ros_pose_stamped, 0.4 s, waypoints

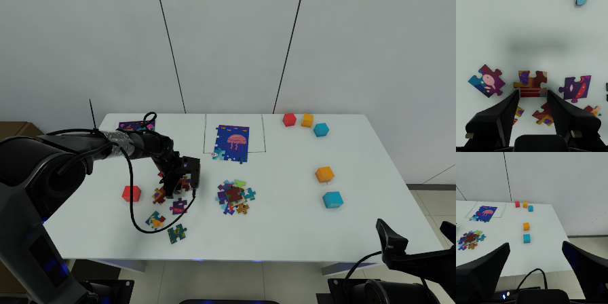R 106 -334 251, 84 -15 -51, -10 -99 13, 100. L 323 176 12, -1 -1 -100, -100 -2 1, 52. Camera 9 0 617, 60 1 -80, 0 -100 -1
right_pose: {position: {x: 0.1064, y: -0.3341, z: 0.2507}, orientation: {x: 0.870, y: -0.011, z: 0.487, w: 0.083}}
right_gripper: {position: 0.0998}
left_pose: {position: {x: 0.3229, y: 0.1760, z: 0.0123}, orientation: {x: 0.715, y: -0.700, z: 0.002, w: 0.008}}
left_gripper: {position: 0.0521}

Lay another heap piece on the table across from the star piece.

right_pose: {position: {x: 0.1063, y: -0.3343, z: 0.2509}, orientation: {x: 0.870, y: -0.011, z: 0.487, w: 0.083}}
left_pose: {position: {x: 0.3182, y: 0.2117, z: 0.0691}, orientation: {x: 0.712, y: -0.702, z: 0.000, w: 0.004}}
left_gripper: {position: 0.0621}
